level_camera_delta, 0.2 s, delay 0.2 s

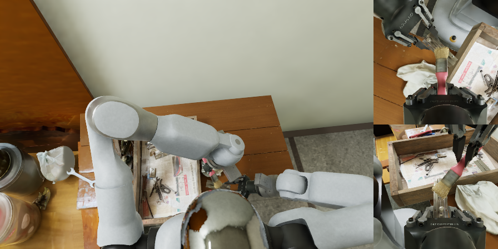R 159 1053 224, -65 75 15, 23 0 97, 32. L 97 990 285, -6 99 9, -85 0 -53, 18. Camera 1182, 0 90 44, 100 0 0

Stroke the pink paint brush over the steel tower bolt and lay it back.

R499500500500500500468 L489503503500500500482
